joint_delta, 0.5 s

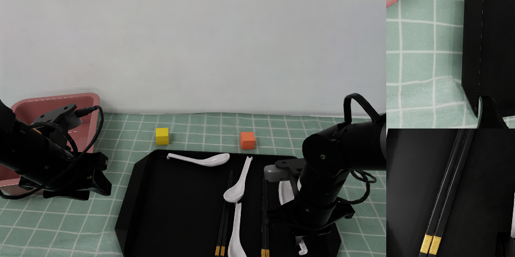R joints 26 106 -56 0 45 21, 266 -162 39, -2 -1 -100, 9 -100 1, 11. L joints -3 82 -54 -25 51 8, 294 197 147, 22 -37 -90, -4 -93 37, 36. Camera 8 30 529, 75 0 -66, -1 -100 -1

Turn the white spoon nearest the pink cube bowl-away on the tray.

R486497549503447461489 L500500500500500500501
